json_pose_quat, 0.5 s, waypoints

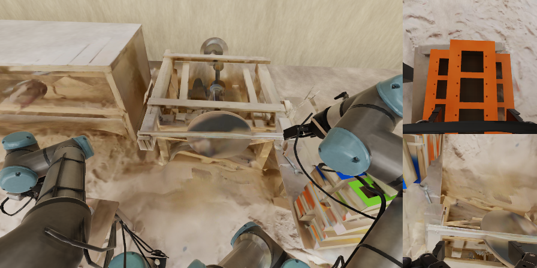R 362 -263 441, 49 12 -87, -20 98 2, 87. L 205 618 153, -26 7 -96, 15 99 3, 88. Camera -71 37 896, 68 2 -73, 4 -100 1
{"right": {"position": [0.362, -0.263, 0.441], "rotation": [0.256, -0.095, 0.961, 0.035], "gripper": 0.087}, "left": {"position": [0.205, 0.618, 0.153], "rotation": [0.131, -0.073, -0.988, -0.025], "gripper": 0.088}}

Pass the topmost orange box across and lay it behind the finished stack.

{"right": {"position": [0.346, -0.213, 0.464], "rotation": [0.256, -0.205, 0.942, 0.068], "gripper": 0.088}, "left": {"position": [0.205, 0.617, 0.114], "rotation": [0.132, -0.073, -0.988, -0.024]}}
